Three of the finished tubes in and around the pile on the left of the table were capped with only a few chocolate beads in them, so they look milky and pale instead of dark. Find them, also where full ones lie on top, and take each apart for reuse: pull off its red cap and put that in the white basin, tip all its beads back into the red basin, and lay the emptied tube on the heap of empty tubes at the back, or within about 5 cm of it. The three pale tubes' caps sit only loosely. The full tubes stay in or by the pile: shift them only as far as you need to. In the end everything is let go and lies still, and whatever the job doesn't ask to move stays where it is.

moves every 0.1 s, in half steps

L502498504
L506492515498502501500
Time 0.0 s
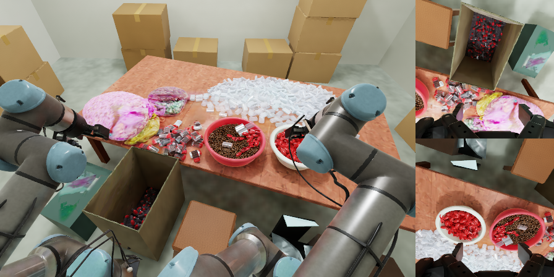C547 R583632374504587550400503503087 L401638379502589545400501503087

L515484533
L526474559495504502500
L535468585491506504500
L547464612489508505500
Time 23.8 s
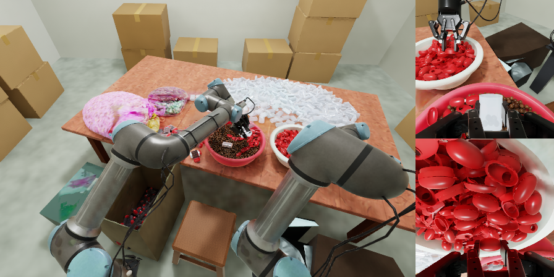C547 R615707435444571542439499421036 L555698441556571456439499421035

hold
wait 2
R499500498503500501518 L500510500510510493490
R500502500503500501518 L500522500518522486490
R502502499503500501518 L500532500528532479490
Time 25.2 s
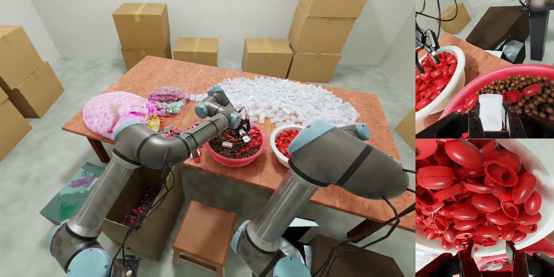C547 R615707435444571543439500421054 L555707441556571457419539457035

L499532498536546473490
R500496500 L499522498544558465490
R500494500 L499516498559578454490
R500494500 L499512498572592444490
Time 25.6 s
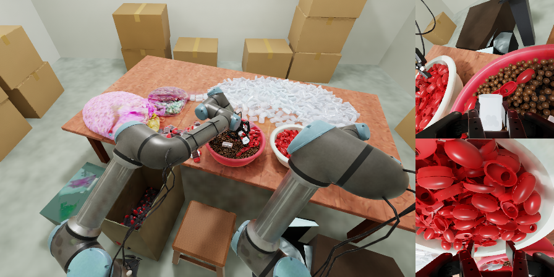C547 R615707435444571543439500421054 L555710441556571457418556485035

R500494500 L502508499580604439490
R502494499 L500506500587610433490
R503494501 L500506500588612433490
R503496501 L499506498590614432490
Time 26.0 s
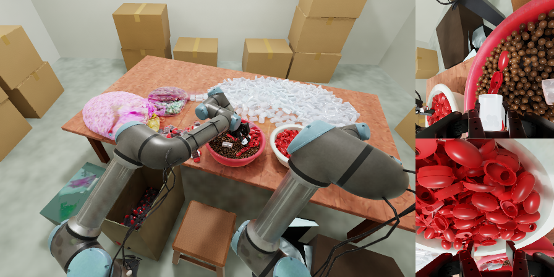C547 R615706435444571543439500421054 L555710441556571457442571541035

R502496499 L499506498590614432490
L499506498592616431490
R500498500 L501506497591616429490
R500498500 L501506497591616429490
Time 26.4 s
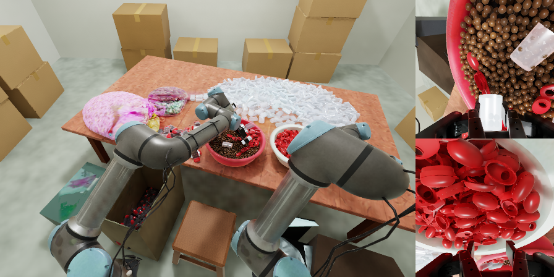C547 R615706435444571543439500421054 L555710441556571457492556583035

L501506497591616429490
R500498500 L501504497591616429490
L501504497577598442490
L501504497562580453490
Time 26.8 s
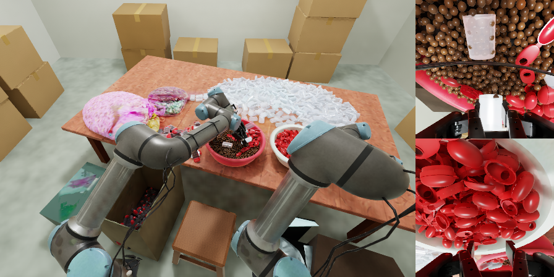C547 R615705435444571543439500421054 L555710441556571457545518588035

L501502497541552469490
R502498499 L501500497525532482490
R503490497 L499490498513516490490
R507482495 L499482498505508496490
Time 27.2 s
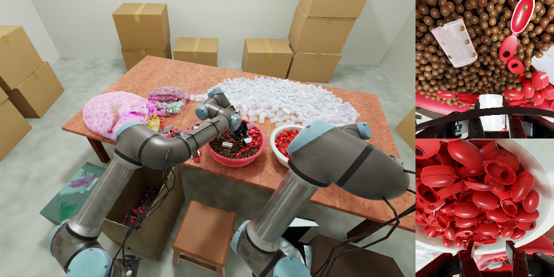C547 R615705435444571543439500421054 L555710441556571457560501580035

R510474493497500497500 L499472498
R511468491490498493500 L500466500
R513466490484496489500 L502460499
R512466488478494486500 L500456500
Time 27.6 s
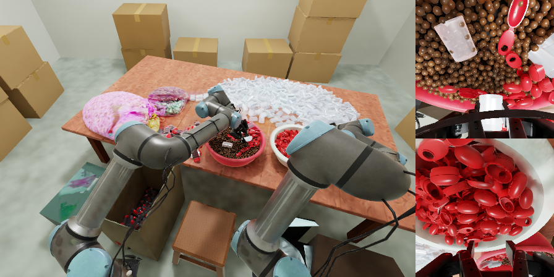C547 R617701434445573540440499420054 L555707441556571457561501579035

R508474492481494487500 L500466500
R504482494485496491500 L500474500
R503490497491498495500 L500484500
R501496497 L499492498
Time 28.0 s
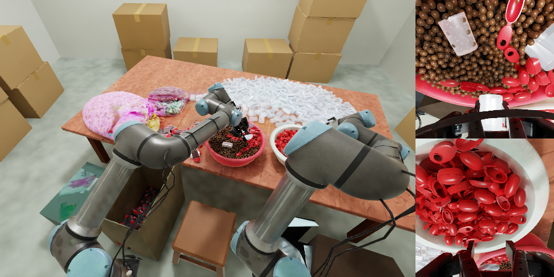C547 R618699433448578534441496419054 L555704441556571457561501579035

L499494498
hold
hold
hold
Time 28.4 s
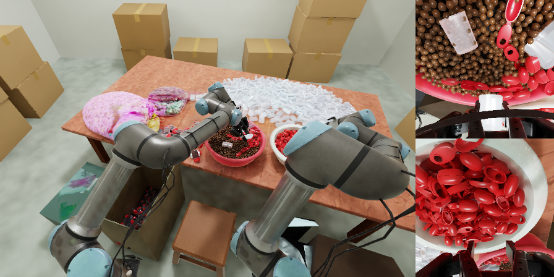C547 R618699433448578534441496419054 L555703441556571457561500579035

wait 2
R483500505497498497500
R438500514492498492500
R377498524485496485500
R310494529478496475500
R257490528475498467500
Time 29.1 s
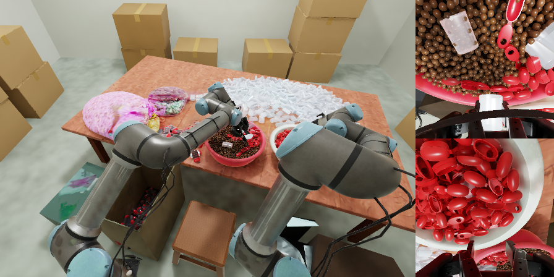C547 R605698435452583528442494419054 L555703440556571456561501579035

R297490521481500471500
R283484513484502470500
R286480505489504470500
R291478498492506471500
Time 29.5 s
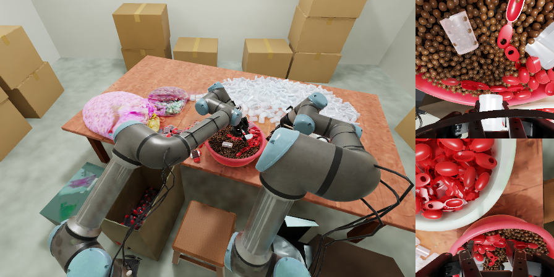C547 R578697438463591522441495419054 L555703440556571456561501579035

R327480495496506476500
R379486494499504483500
R428492495500504489500
R462496497
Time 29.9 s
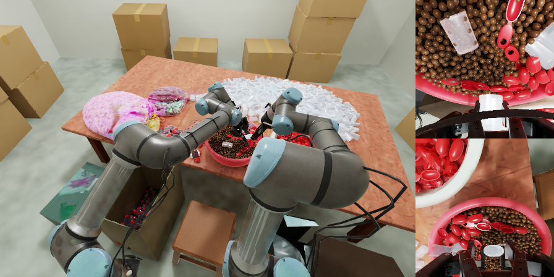C547 R562694437471593521439500421054 L555703440556571456561501579035

R481500497
R493500499
hold
hold
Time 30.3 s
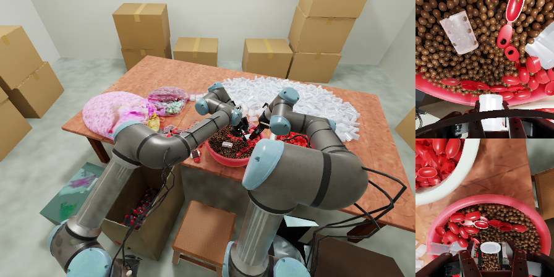C547 R560694437473594521439500421054 L555703440556571457561500579035

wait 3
R495506504
R490512507
R487518510
R481524513
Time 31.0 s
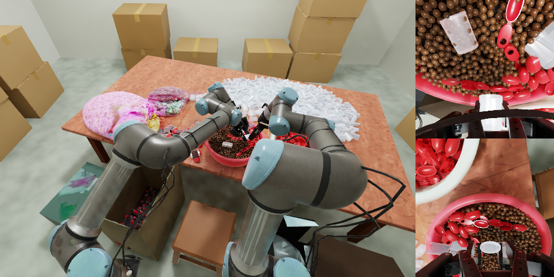C547 R559695438473594521439500421054 L555703440556571457561500579035

R482526514
R482526514
R485522511
R487518510
